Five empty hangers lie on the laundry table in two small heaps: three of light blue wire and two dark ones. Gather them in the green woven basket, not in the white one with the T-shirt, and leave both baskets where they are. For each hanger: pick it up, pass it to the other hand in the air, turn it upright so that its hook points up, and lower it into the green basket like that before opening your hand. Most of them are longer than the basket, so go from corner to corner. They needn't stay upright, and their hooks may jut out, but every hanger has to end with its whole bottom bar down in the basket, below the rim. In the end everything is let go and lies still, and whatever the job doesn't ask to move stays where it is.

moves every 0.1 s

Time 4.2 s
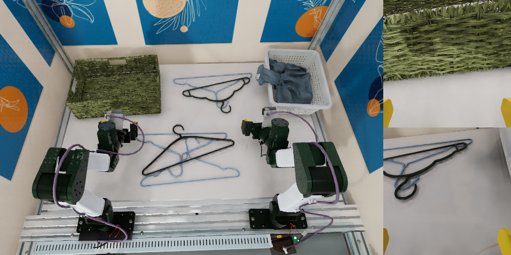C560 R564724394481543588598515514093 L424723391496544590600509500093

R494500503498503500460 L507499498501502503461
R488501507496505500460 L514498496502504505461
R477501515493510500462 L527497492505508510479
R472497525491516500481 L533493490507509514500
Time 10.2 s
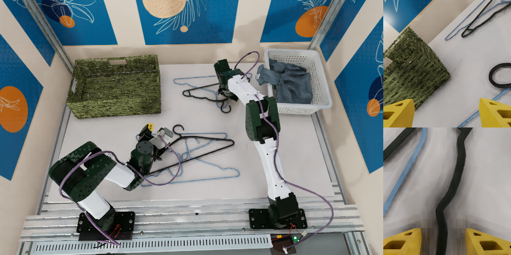C560 R546743440527588539584499445035 L464718379519525595576558470054

R501508500
R501508499
R501508498
R501508497
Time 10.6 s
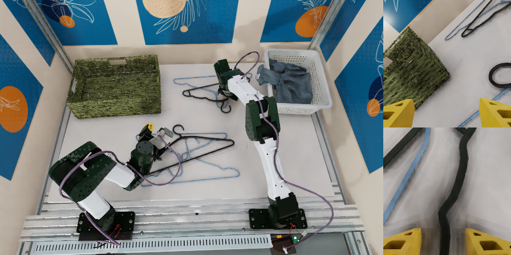C560 R546743441527588540584500445035 L464718379519525595576558470054

R501507497
R502507496
R501507496497500499500
R501507496497500499500
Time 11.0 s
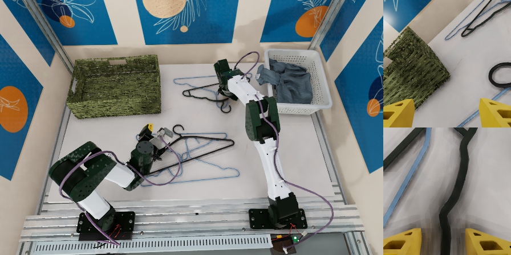C560 R546743441527587541584500445035 L464718379519525595575558470054

R501507496497500499465 L507499498501502502500
R501507496497500499465 L515498495503504505500
R501507495496500499487 L523497493504507508500
R501507495496499499492 L525495492506507511500
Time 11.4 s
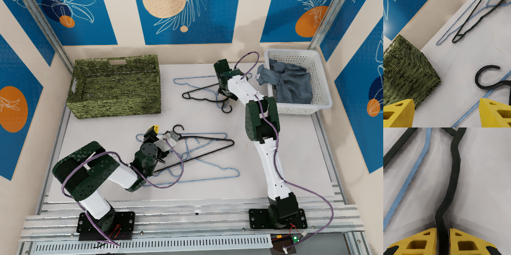C560 R547743442527587541583500445009 L471719377525526593570562464054

R500497497499499500492 L524492494508506511500
R499487498500499501492 L524491494509506511500
R495474499503499501492 L522490495509505510500
R490460500505500502492 L521488496510505509500
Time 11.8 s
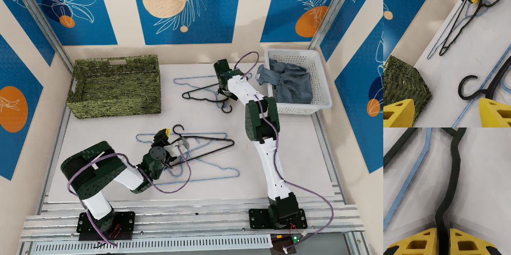C560 R547743442527587541583500445009 L480719373533525591557572460054

R489456500506499502492 L514487499509502507500
R479446499508499503492 L512489499509502506500
R470436497510499504492 L512489499508502506500
R461428496511498504492 L514490498508502506500
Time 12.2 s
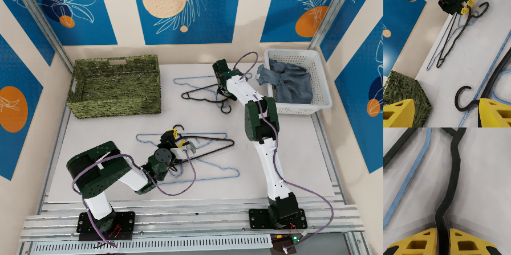C560 R544742440527587541583500445009 L487718372537523590548578460054

R464428498511498504492 L509490500507500503500
R474430503512499504492 L502491502505498501500
R483436491508495504492 L504492501506499503500
R485441477504490503492 L512491498507502505500
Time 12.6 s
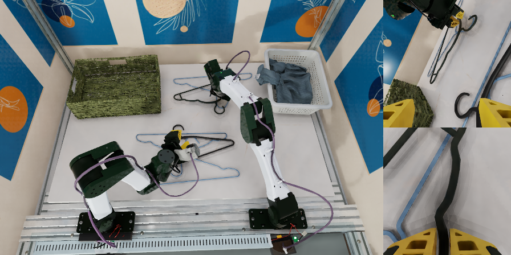C560 R538739436526588541585499447009 L490718371540522589542582461054

R486443475502489502492 L514491498507502505500
R481443474502486503492 L516492497507503505500
R477447471500483504492 L517493497508503506500
R479454470499483503492 L514494498507503506500
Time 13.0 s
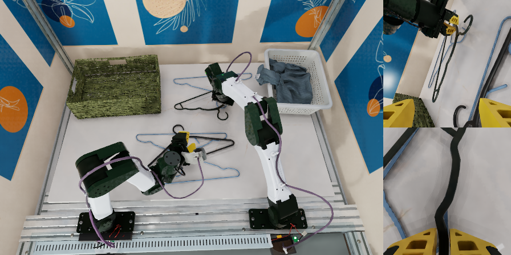C560 R537736426524590535589494456009 L497718369545521587533586462054

R478452469498483503492 L515493497507503506500
R478450466496482503492 L516492498508503506500
R479451466496483503492 L516494497507503506500
R477452463495483502492 L516497497507503507500
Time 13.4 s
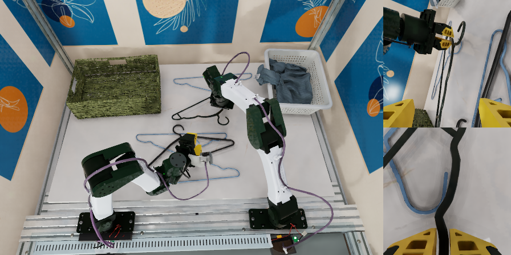C560 R534733417520593531594490468009 L504717367549520585525590464054

R476454464495484502492 L514497497506503506500
R476458465495485502492 L513497498506503506500
R480460471496488502492 L509497499505502505500
R483462475497490502492 L509498498504502505500
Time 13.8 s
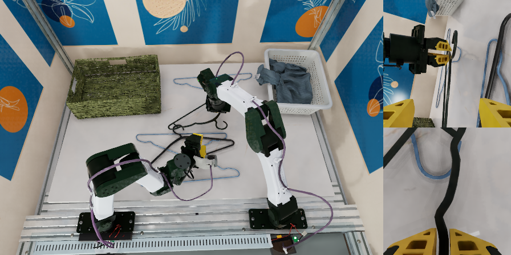C560 R529731409519595525597486479009 L508717366552519584518593468054

R484462478498491503492 L509500498504502505500
R484461481500492503492 L510501497503502505500
R483460483501492504492 L508503498503502505500
R484459485501493504492 L506503499502502504500
